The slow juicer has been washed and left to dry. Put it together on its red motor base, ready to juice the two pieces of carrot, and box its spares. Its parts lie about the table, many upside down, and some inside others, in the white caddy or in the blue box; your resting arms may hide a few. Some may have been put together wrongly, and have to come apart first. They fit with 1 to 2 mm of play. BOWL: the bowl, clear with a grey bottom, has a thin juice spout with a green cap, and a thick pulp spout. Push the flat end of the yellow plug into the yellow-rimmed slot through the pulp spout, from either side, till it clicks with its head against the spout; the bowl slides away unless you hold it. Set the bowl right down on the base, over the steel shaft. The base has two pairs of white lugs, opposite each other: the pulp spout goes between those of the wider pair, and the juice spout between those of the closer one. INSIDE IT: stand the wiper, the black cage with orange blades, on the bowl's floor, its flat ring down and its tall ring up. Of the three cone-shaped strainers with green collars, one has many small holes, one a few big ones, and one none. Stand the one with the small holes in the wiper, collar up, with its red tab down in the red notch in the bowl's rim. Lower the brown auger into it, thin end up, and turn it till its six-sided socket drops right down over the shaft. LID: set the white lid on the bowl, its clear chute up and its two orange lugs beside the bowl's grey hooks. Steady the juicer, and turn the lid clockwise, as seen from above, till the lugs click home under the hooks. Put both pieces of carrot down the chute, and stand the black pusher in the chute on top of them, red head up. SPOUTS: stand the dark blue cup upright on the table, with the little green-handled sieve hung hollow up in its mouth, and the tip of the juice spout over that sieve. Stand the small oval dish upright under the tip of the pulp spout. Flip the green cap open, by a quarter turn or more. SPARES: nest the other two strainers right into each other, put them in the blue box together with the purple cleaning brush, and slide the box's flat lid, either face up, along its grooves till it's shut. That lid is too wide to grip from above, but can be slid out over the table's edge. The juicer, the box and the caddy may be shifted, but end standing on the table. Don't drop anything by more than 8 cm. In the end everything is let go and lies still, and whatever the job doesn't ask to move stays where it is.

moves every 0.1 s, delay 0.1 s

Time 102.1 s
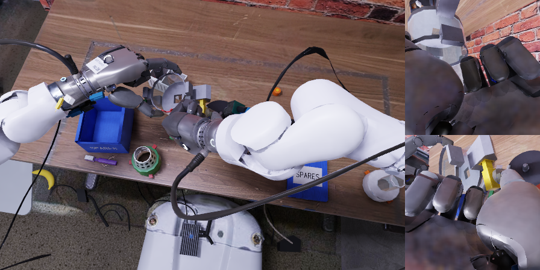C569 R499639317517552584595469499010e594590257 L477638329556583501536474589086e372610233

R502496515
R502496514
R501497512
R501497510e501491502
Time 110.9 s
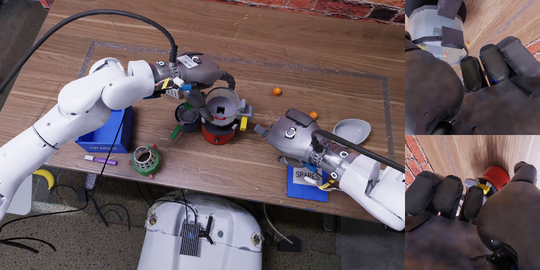C569 R544658307511595530549521415070e618589198 L508660335521597485550503587086e396621261

R528520512494515511511
R528520514494515511508e492537489
R526521515494514512511e489546489
R526520516494515513509
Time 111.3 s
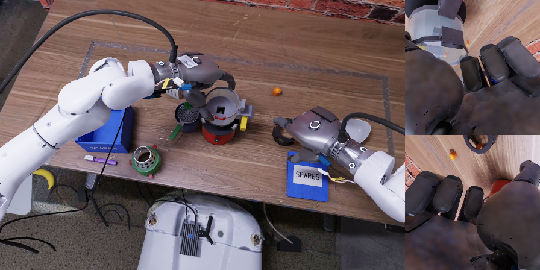C569 R555666311500598519526519405084e616596194 L508660335521597485550503587086e396621261

R525519518495515513507
R525520519495515512500e487532502
R522520519494515512500e486532504
R517516517495513511500
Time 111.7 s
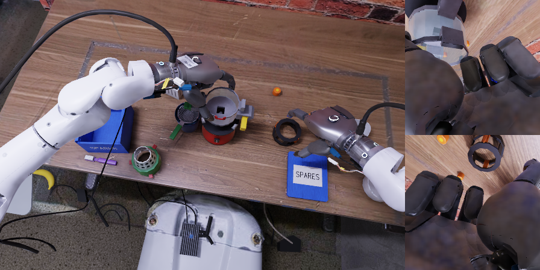C569 R565675318486598512503513401092e612609194 L508660335521597485550503587086e396621261

R512511514497509507500
R509510511497507506500
R506510510497507506500
R506509509498507505500
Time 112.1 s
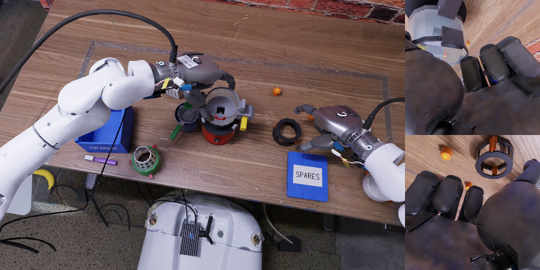C569 R569680323477597509489507401092e609616196 L508660335521597485550503587086e396621261

R504507507498506505500
R504506505498504504500
R503506505499504504500
R501506504499505504500
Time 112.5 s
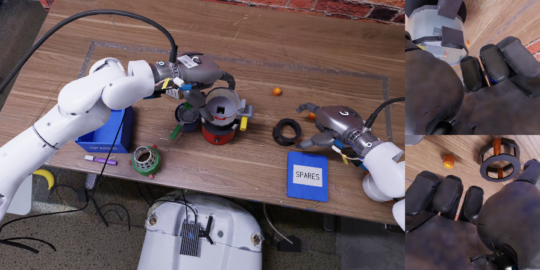C569 R571683325471595508481503402092e607619197 L508660335521597485550503587086e396621261

R500506504498505504500
R500506503498504504500
R500504502499502502500
hold
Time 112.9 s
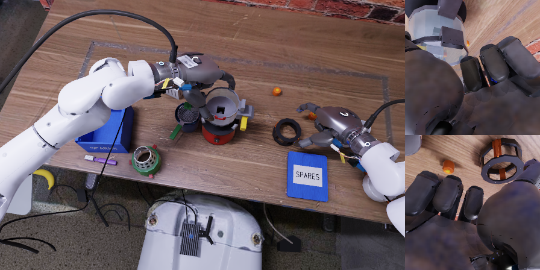C569 R571686326467594508475499403092e605621198 L508660335521597485550503587086e396621261

hold
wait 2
L500502500499501499490
L500504499499501497490
L499509500
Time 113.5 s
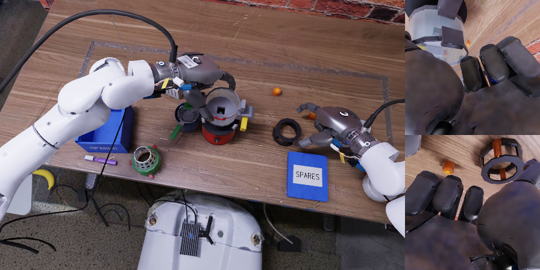C569 R571685326467594508475500403092e605621198 L508660335522596484551502586086e396621261

L498514499
L498515499
L500513498
L500510499
